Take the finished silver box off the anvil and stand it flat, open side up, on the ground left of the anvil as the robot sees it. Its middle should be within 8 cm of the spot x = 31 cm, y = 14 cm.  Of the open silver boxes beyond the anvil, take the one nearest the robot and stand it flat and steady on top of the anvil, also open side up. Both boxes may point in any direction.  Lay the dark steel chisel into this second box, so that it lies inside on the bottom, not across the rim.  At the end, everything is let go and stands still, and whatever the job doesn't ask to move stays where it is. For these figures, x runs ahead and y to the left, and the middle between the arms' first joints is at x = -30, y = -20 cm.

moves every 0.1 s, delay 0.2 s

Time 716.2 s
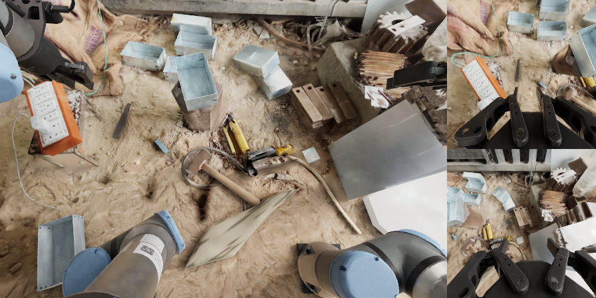C566 R594584323500587549600501499087 L407609343498597526600503495044

L498513510495501501500
L498513510495501501500
L497512511496501501500
L498513510496501501500
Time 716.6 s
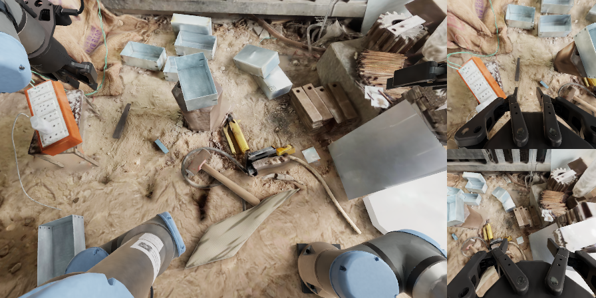C566 R594584323500587549600501499087 L406614346498598520600503494044

L498509508497501501500
L499510507496501500500
L498510507496501500500
L498514509495501501500
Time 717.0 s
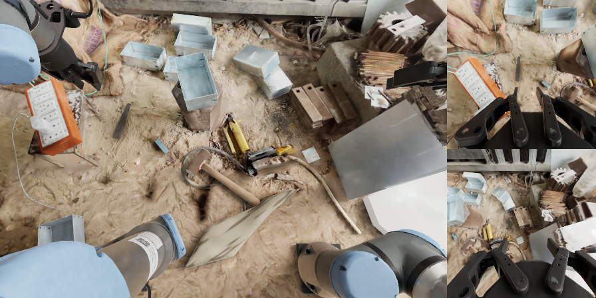C566 R594584323500587549600501499087 L405618349497599515600504493044

L497513510495501501500
L498513510495501501500
L497513509495501500500
L498514509495501501500
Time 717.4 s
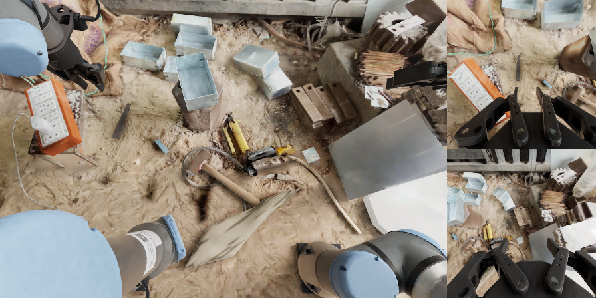C566 R594584323500587549600501499087 L405623352497599510600504492044

L498510507496501501500
L499510507497501501500
L498511506496501500500
L497515508495501500500
